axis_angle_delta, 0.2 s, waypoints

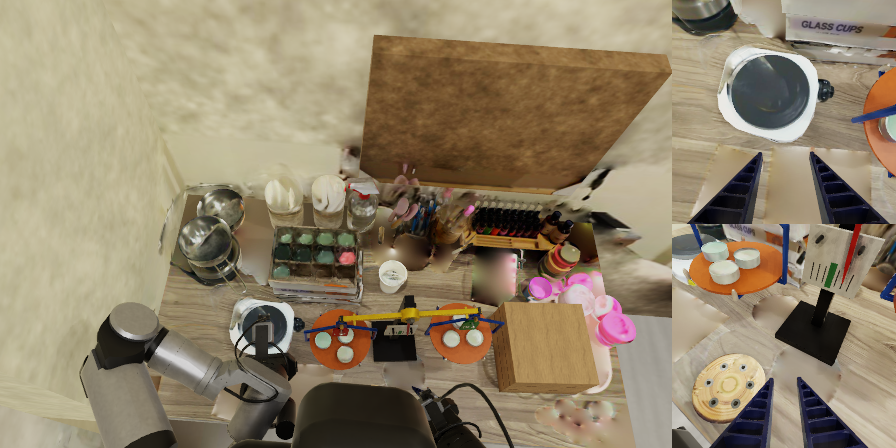R 256 -173 95, 70 49 -52, 60 -80 6, 24. L 311 154 132, 57 8 -82, 14 -99 0, 46. Camera 31 14 1301, 48 1 -88, 7 -100 2

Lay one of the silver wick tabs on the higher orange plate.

right position: -0.7 1.5 -1.6; rotation: -0.12 0.62 0.77 5.8; gripper: 2.3
left position: 0.0 0.0 0.0; gripper: 4.6
